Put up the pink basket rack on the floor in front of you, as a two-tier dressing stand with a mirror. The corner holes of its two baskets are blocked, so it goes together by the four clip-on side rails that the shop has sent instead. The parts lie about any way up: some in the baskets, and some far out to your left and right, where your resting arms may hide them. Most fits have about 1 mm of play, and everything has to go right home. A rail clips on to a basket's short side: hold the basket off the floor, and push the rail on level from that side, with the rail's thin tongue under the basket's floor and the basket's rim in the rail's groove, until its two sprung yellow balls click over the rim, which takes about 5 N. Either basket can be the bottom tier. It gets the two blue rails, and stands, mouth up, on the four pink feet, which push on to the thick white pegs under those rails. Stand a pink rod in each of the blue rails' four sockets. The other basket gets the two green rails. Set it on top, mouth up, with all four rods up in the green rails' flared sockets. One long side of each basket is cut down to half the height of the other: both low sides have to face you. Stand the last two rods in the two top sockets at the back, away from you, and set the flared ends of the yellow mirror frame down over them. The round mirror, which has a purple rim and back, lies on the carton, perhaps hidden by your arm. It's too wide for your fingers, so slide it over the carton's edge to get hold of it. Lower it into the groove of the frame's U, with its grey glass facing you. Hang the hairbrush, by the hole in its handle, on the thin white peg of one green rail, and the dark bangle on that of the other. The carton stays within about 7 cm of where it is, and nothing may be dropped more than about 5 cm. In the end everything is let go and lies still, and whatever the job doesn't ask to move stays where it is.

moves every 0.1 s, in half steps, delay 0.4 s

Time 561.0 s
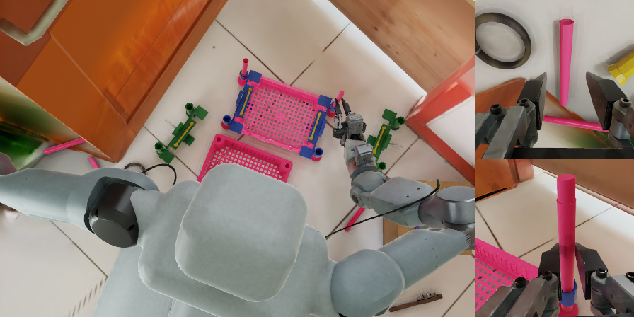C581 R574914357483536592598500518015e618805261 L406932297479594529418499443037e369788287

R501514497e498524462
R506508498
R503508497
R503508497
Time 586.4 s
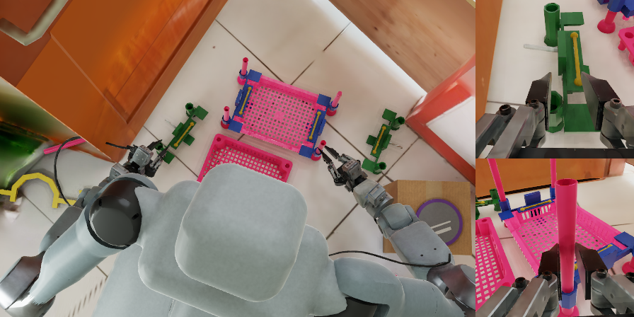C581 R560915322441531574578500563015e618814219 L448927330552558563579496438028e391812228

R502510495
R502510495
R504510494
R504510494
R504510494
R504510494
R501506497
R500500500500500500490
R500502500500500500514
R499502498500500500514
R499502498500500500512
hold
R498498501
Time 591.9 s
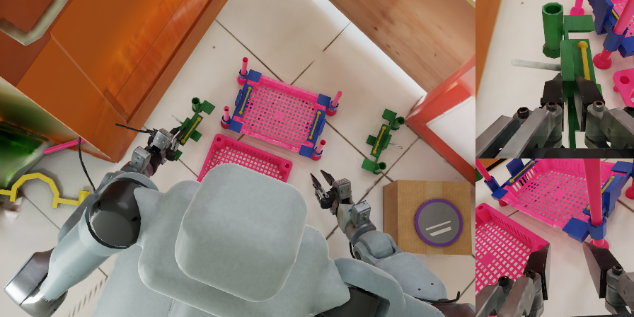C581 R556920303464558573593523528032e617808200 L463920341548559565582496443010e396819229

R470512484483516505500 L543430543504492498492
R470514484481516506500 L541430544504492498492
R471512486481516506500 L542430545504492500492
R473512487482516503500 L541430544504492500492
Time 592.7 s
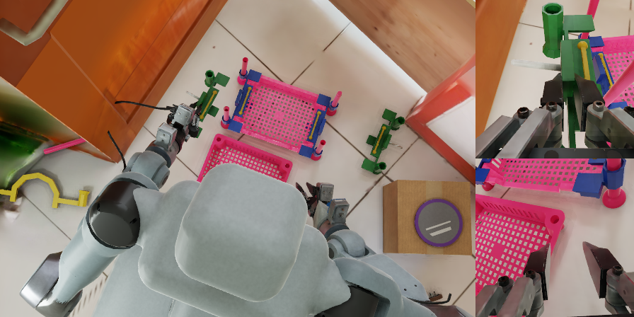C581 R546926296477575562595531498032e612814198 L477899355538559571589498454010e403825228

R477508490486514503500 L537438537504494498492
R482508488488510503500 L529448529504496498492
R486506493490508502500 L523458525504496498492e502516532
R489506494492508501500 L515464522e491512536
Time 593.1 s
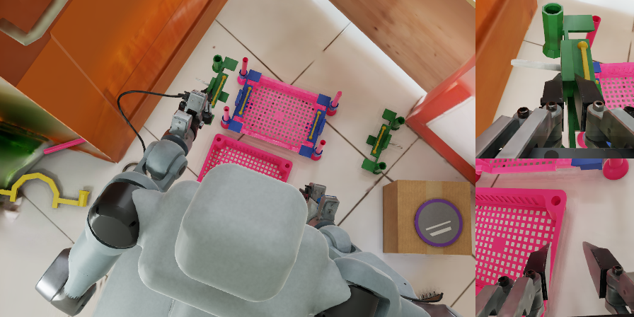C581 R540928293482582554593532483032e609818199 L484888362532559574592499460010e409830232

R490504497494506502500 L510472515504498500492
R489506494493506503500 L504482509
R491508493492508501500 L502490506e479496524
R486506493492508501500 L499490507e471494529
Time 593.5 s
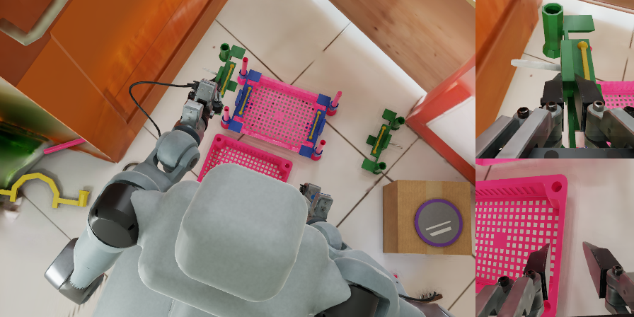C581 R538930291484586549592531475032e606821199 L489881366531559575593499463010e410834237

R485506491490508502500 L499490507
R486506493490508502500 L500490506
R487506495492508501500 L499490507
R491506495494504502500 L498490505e480496519
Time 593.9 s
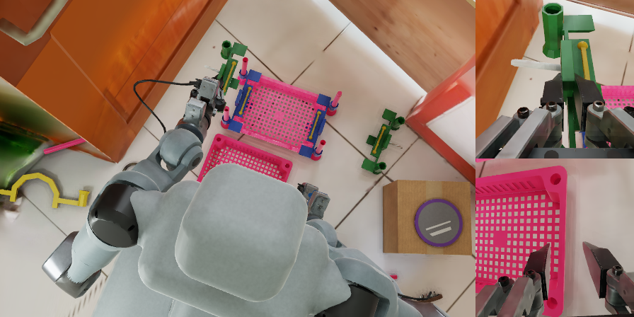C581 R535931290486588545590531468032e603824199 L490880367530558575593499464010e408834240

R497504497 L498492505e482494518
L500490506
L500490506
L499490507
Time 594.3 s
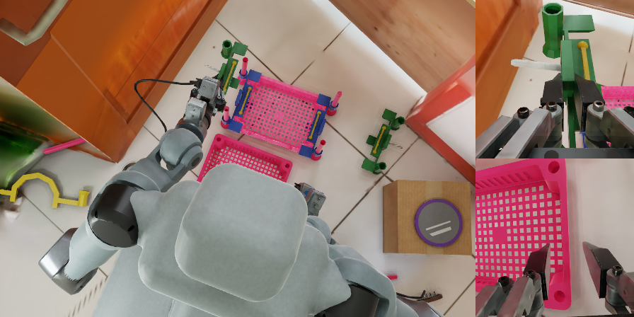C581 R533932289486590541588530463032e601826199 L490880366530559575593499464010e407834242

L499490507
L498492505
L497494503
L497496503
hold
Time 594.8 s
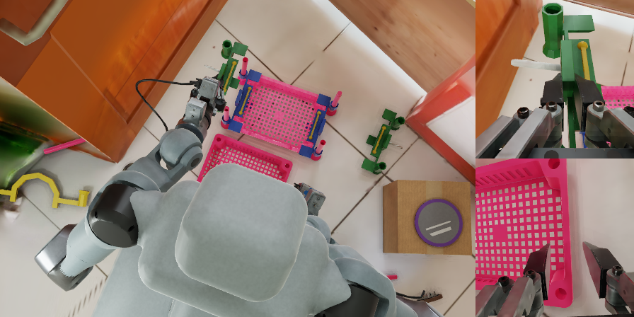C581 R533932288486590541588530463032e601826199 L490880367530558576593499464010e405834244

hold
hold
R499518509
R499534518502502499500
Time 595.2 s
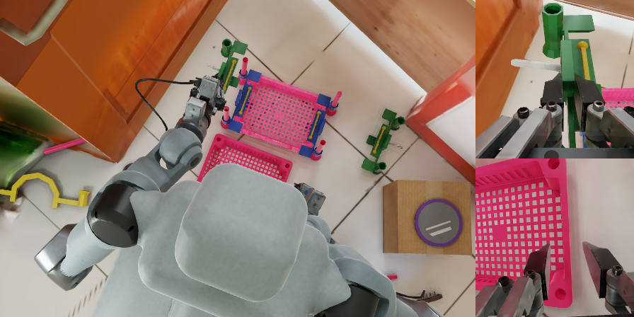C581 R533932288486590541588530463032e600827200 L490879367530558576593499464010e405834244

R499538518
R499528509
R499522507
R497520508
R494518507
R496516506
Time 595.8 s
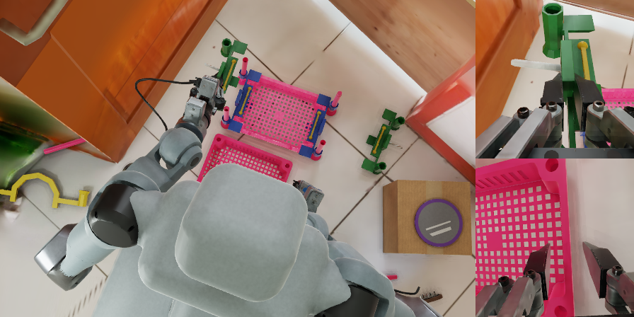C581 R533938292487590541587530462032e598829202 L490879367530558576593499464010e405834244

R496514506
R497508503
R497508503
R495512504
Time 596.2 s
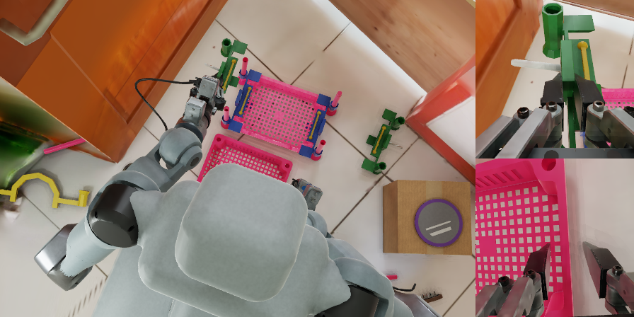C581 R533942293487590541587530462032e596831203 L490879367530558576593499464010e405834244

R495508504
R498504501500500500468
R498500501502500499468
R497500499502500499479
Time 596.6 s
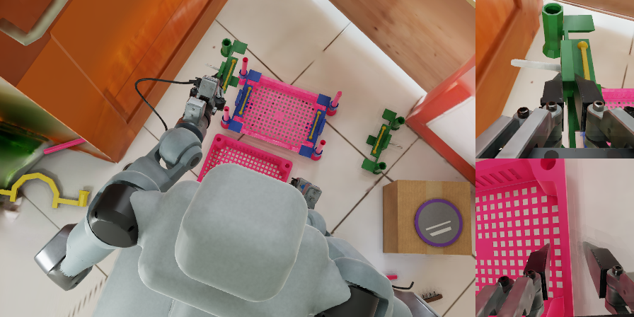C581 R532944294487590541587530462032e596832204 L490879367530558576593499464010e405834244

R497500497500500500490
R497500497500500500490
R497500497500500500490
R497500497
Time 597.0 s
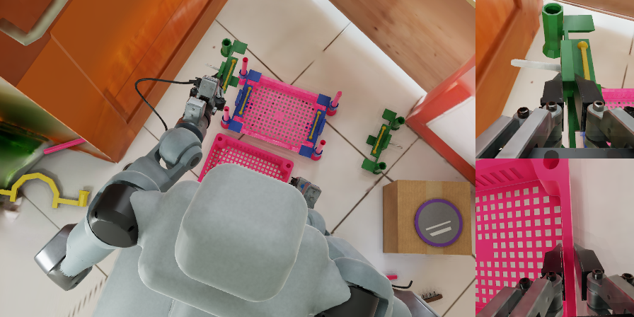C581 R533944295487590542587530462011e595833205 L490879367530558576593499464010e405834244

R497500497
R497500497
R497502497
R497502497
R497500497
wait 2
R499470498
R501440497501498502490
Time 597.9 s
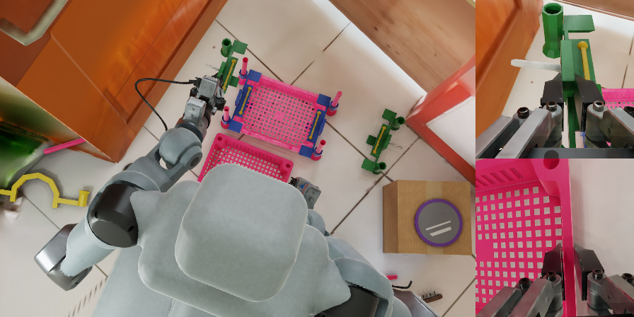C581 R532943294488590542587530462011e596831204 L490879367530558576593499464010e405834244

R497442503
R504442500508498503490 Le483496518
R507434491513496505490 Le480494521
R513430488514496507490 L504498500
R514428497515494509490 L506500498
R518426501515494509490 L504500498
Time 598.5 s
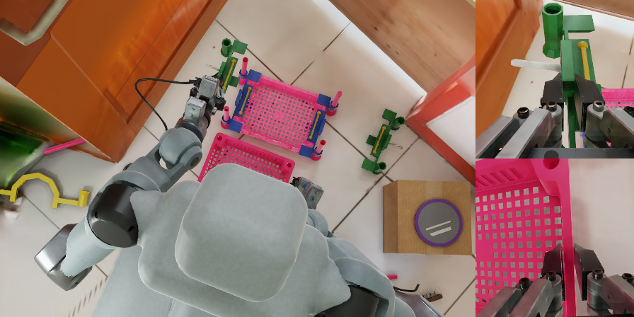C581 R533934293486589543588532463011e600827201 L489879367530558576593499464010e404833244

R524426501514494507490 Le486494519
R512452502509496505490 Le481494523
R513452510507496506490 L504498500
R518440517506496509490 L504500498
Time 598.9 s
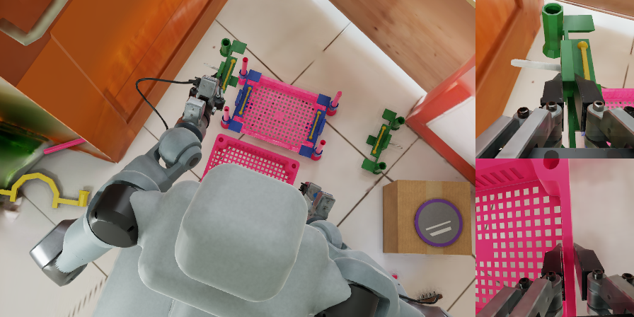C581 R537920291480584551587539470011e608817196 L489879367530558576593500464010e402832247

R531430524507494506490
R517452521506496504490 Le487496516
R518456529503496503490 Le484494519
R521448535 L504498500
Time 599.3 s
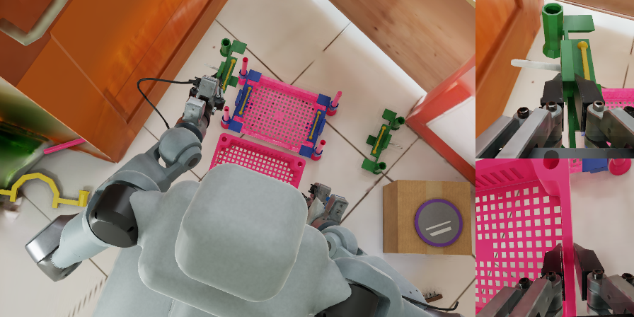C581 R541909292474580554586545475011e615807195 L489879367530558576593500464010e399831250

R534436551503496501490 L506500498
R518458534 L504500498
R519464542502496499490 Le489496515
R520462550497496499490 Le486494519
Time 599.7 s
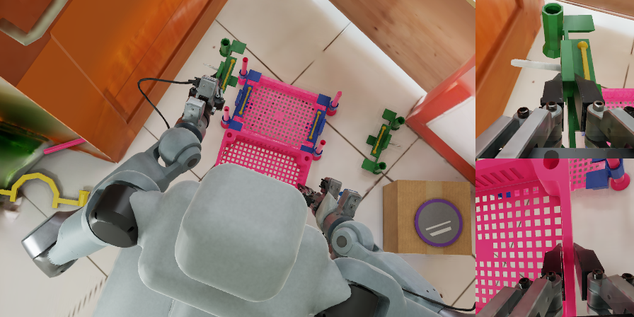C581 R546900297470579553585547478011e620800196 L489879367530558576593500464010e398831252

R533452571499498498490 L504500500
R518468549 L504500498
R518478551500500496490
R519482557495500493490
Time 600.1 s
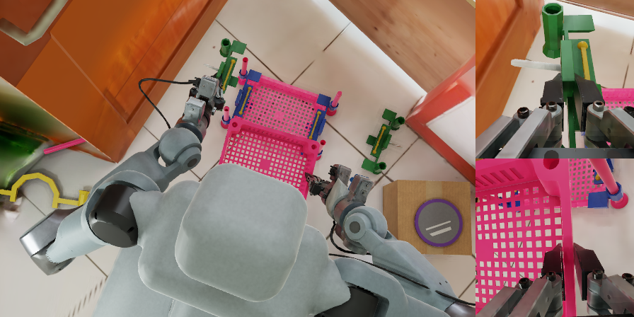C581 R550893304469580551586546479011e622798199 L489879367530558576593500464010e397830253

R526472580500502494490 Le490494517
R520480554 Le489494520
R517488553498504494490 L503498503
R517494562493506492490e500528569 L503500503
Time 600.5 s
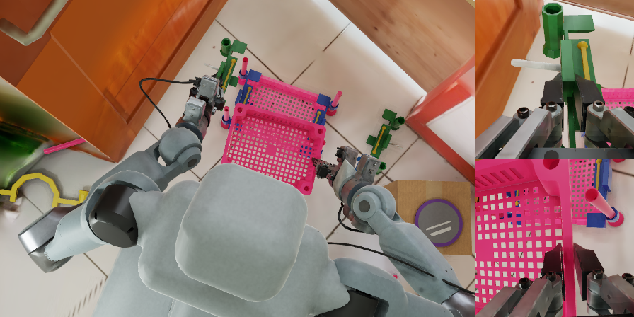C581 R553889312471582549587544479011e622802203 L489879367530558576593500464010e396830254

R516488578494506491490e503524581 L502500504
R517492552497504493490
R510496541496504495490 Le491494515
R511502537494506496490 Le490494517
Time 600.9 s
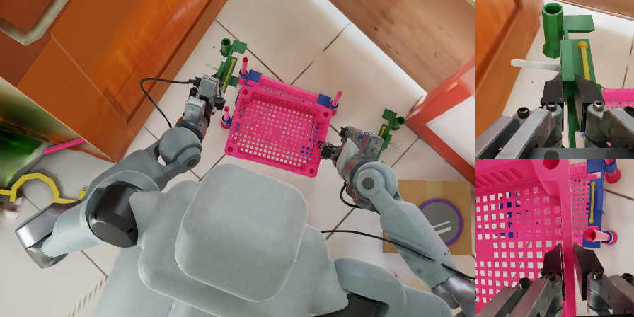C581 R555887324475585547588540475011e621808212 L490879368530557576593499464010e394829256

R508498542496506495490e503500555
R508500531496504495490e510488550
R507498527497502497490
R505500522497504499490
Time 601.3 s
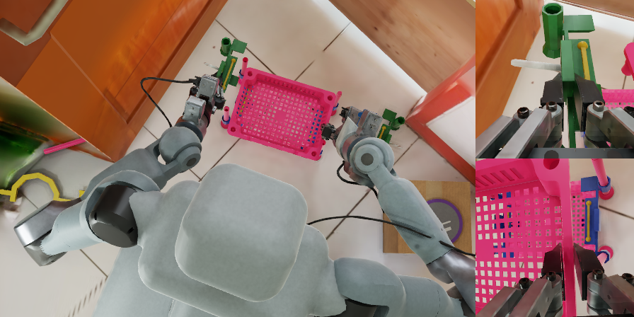C581 R558886333481587544589535470011e620811224 L489879368530558576593499464010e394829258

R506500519498504496490
R505500517e508486529 Le493494514
R502498516497502499490e510482530 Le491494515
R508498519
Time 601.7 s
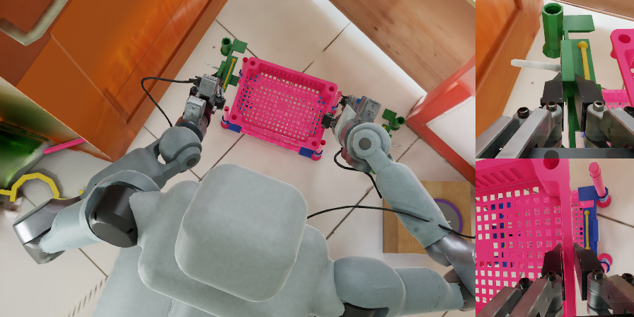C581 R559887338484589542589532467011e621811232 L490879368530558576593499464010e393828259

R503498514
R500498506
Re505492507
Re505492507
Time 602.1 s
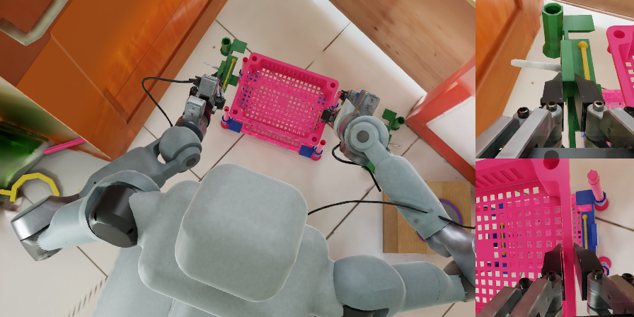C581 R560887341486590541589530465011e621810236 L490879368530558576593499464010e392828260

R502496504
R501498502
hold
hold
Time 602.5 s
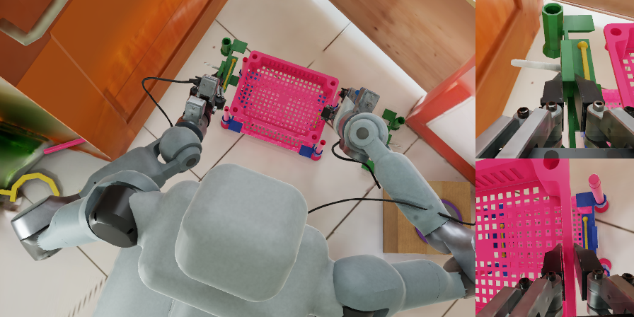C581 R560887341486590541589530465011e621810237 L490879368530558576593499464010e392828260

hold
L508506493
L517512482504500498492
L523510482
L523510482
L525502488499500498492
L527500491
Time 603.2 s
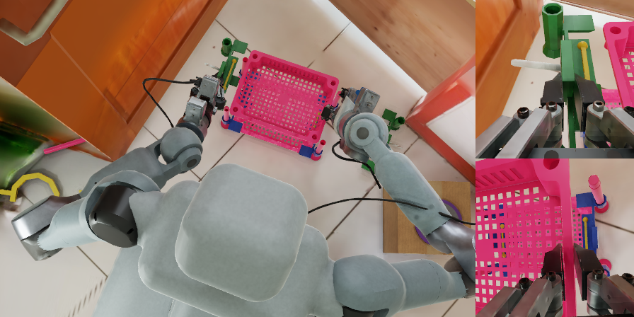C581 R560887341486590541589530465011e621810237 L491879367530556577593500464010e393829260

L522504491498500494492
L519506492496500491492
L519506492497500493492
R496498502 L520502490498502494492
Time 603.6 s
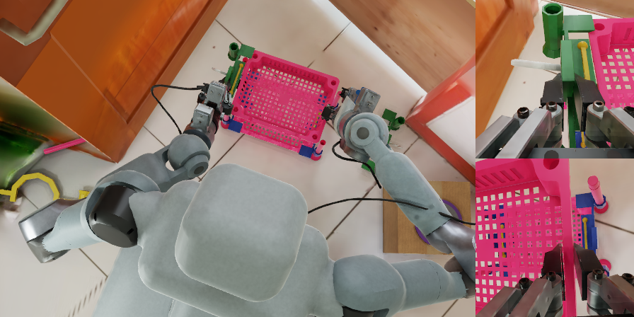C581 R560887341486590541589530465011e621810237 L496880364531556577593498464010e396831259

R496498502 L523500488498502494491
R496498502 L525498488498502494492
R496498500 L523496488
R496500500 L523496488
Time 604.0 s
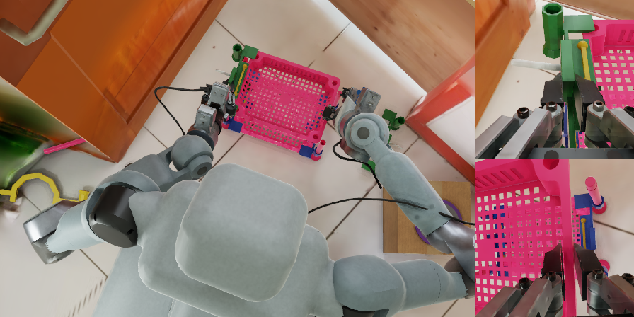C581 R561887341487590541589529465011e622809237 L497882364531556577594495465010e398832258

R496500500 L523498488
R496498500 L514496492501502502491
R496498500 L505494496500502506491
L497494499501502508491
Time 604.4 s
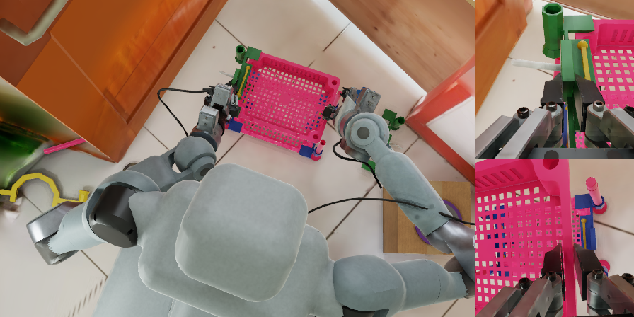C581 R561887341486590541589529465011e622809237 L500881363532556577594494465010e399833258

L500494500
hold
hold
hold
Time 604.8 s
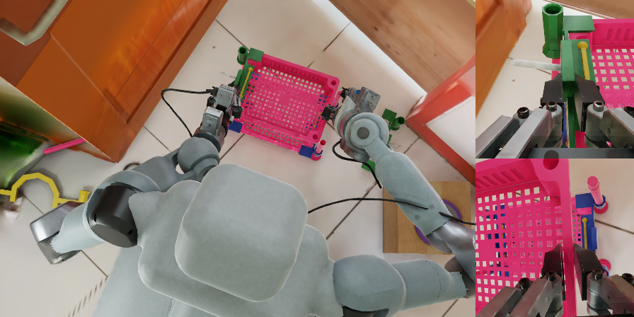C581 R560887341486590541589530465011e622809237 L500881362530557577593498464010e400834258

R502502499499502498514
R502502499499502498514
R500500500500500500511
hold
hold
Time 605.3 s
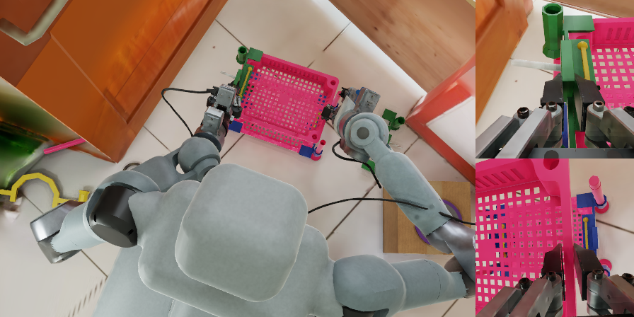C581 R560887342486590541589530465012e621810237 L500881362530557577593499464010e400834258

hold
hold
R504476488
R508450477
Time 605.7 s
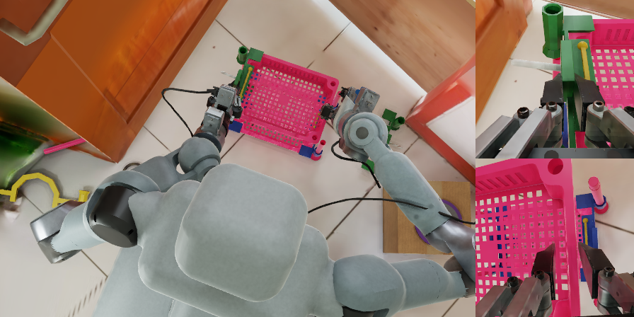C581 R560887342486590541589530464023e622809237 L501881362530557577593499464010e400834258

R525450472501500497500
R537464468502500495500
R544506471499502492509e521464472
R542538476499502492509e513476479
R546552479499502492506
R552554479499504492500
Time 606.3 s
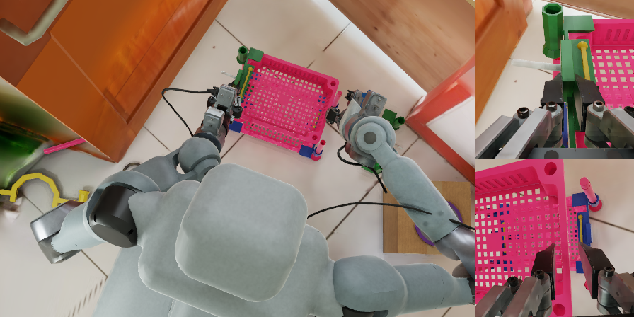C581 R566879336489590541589528464024e625804232 L501881362530557577593498464010e400834258

R549558478499504492500
R549558478499504492500
R549558476497504493500
R551558477496504491500
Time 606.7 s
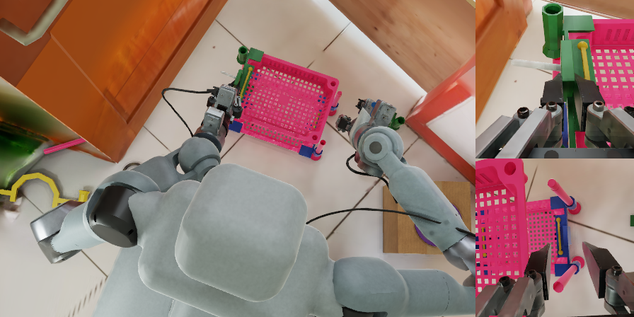C581 R574886333494590542590524463031e627800228 L501881362530557577593498464010e400834258

R549556478498504490500
R547556479499502492500e502494495
R550558475497502493500e502496495
R554554478498504490500
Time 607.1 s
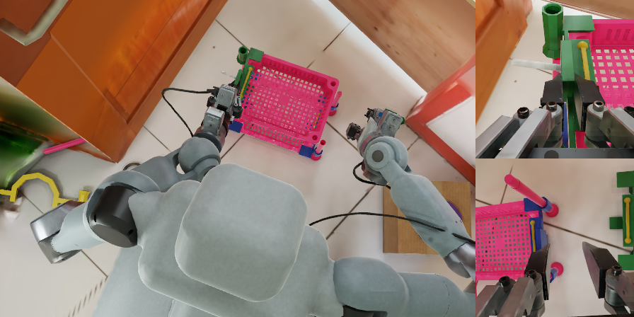C581 R583896329500591542590518461031e627800225 L501881362530557577593498464010e400834258

R552554479498504490500
R548558474499504492500
R546554479499504492500
R528536484
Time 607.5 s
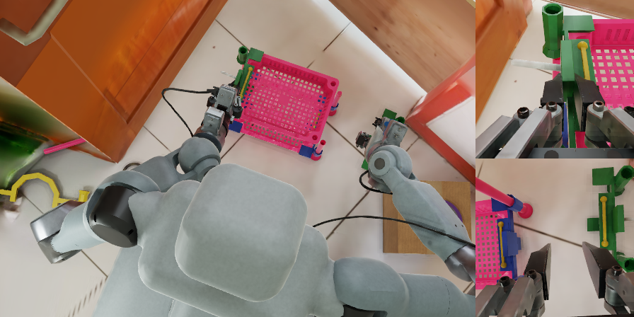C581 R593906326506590542591513460031e627800223 L501881362530557577593498464010e400834258

R521528489
R524528490500500496500
R526530485498502494500
R516526487
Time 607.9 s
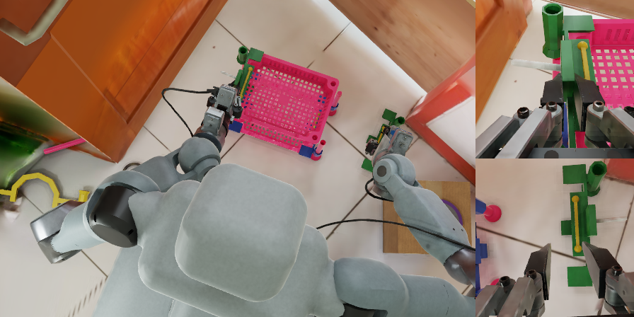C581 R601915323512590541590508458031e626801222 L501881362530557577593498464010e400834258

R514518492499502498500
R511516491
R508516493499500498500
R510516494
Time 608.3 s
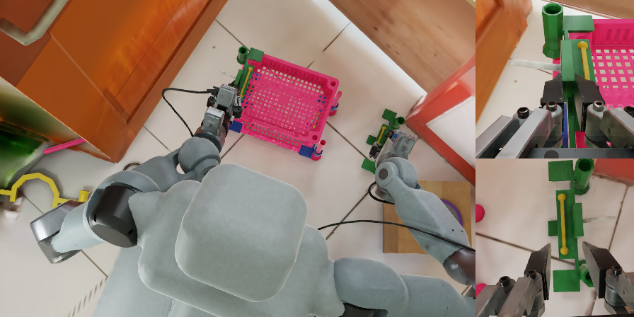C581 R605920322513590541590506457031e626802222 L501881362530557577593498464010e400834258

R510516494498500496500
R510514492
R503510492
R502506495
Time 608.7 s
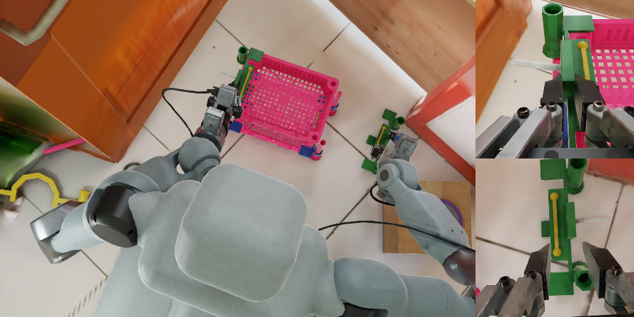C581 R607922321515590541590505457031e625803222 L501881362530557577593498464010e400834258

R501504497
R501504497
R501504497
R499502498
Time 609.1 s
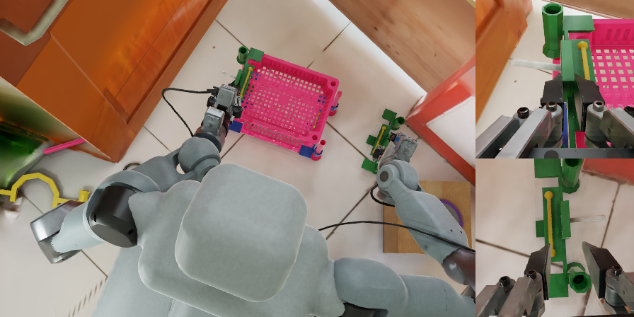C581 R608923320516590541590504457031e625804223 L501881362530557577593498464010e400834258

R499502498
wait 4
R505522507502500499500
R509538516
R510542513501502502500
R513528510
R511522506
R507520506
R505518507
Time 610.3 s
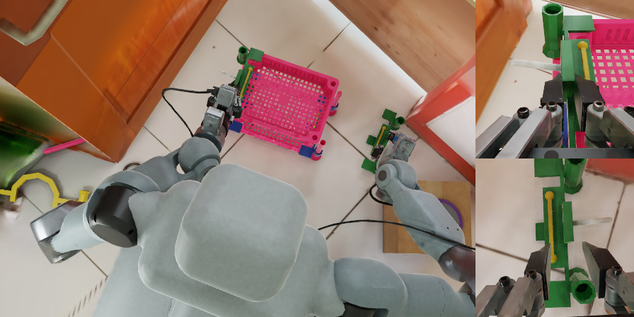C581 R609930323515589542590505457031e623807225 L501881362530557577593498464010e400834258

R507516506
R505514507
R504510505
R504510505
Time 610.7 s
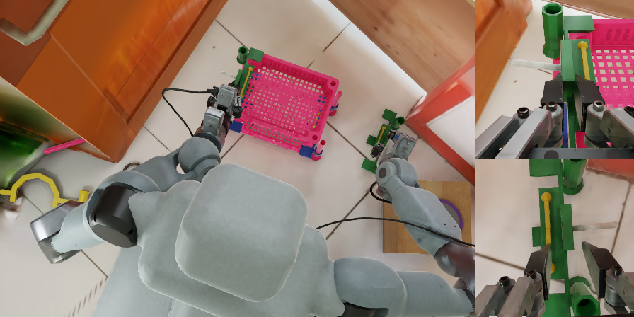C581 R610933324516589542590505457031e622809227 L501881362530557577593498464010e400834258

R505510507
R502508506
R504502505500500500469
R502498504500500500469
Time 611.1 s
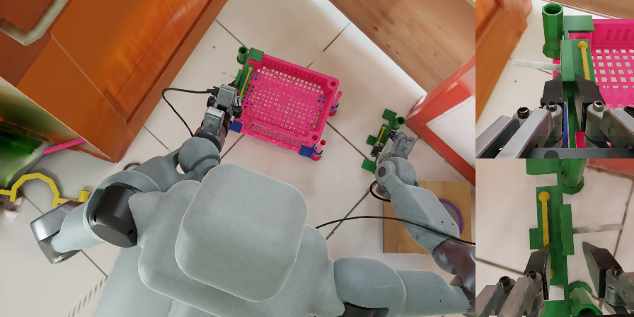C581 R610936325516589542590505456031e621810228 L501881362530557577593498464010e400834258

R502498504502500499480
R502498504502500499491
R501498502500500500491
R500498500500500500491
